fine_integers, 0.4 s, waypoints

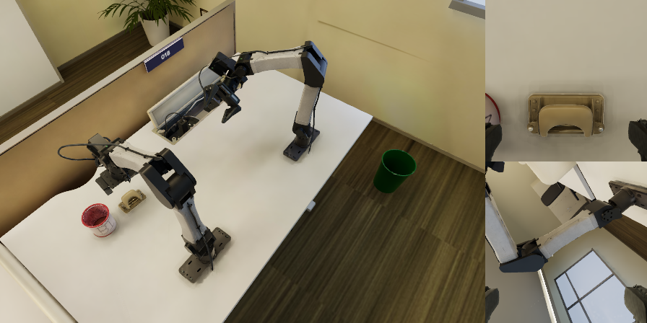R 231 -39 277, -27 95 -18, -57 -30 -76, 81. L 384 320 118, 32 2 -95, -8 -100 -4, 81. Camera -343 553 1095, 36 -47 -81, -79 -61 0
23050,-3868,27668,-17672,3644,6893,8108,38379,32037,11831,-30683,1294,-4989,8075

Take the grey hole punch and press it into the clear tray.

23044,-3843,27690,-17666,3622,6904,8120,38402,32116,11509,-30751,1298,-4633,8120
